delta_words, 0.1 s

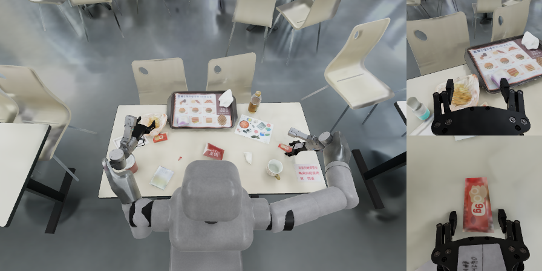R 510 1183 534, -41 88 25, 51 0 86, 63. L -278 955 580, 30 26 92, 95 -1 -31, 70. Camera 1198, 1 89 46, 100 -1 0

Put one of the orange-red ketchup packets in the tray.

R left 2 down 1 away 1 tipaway 0 open 1
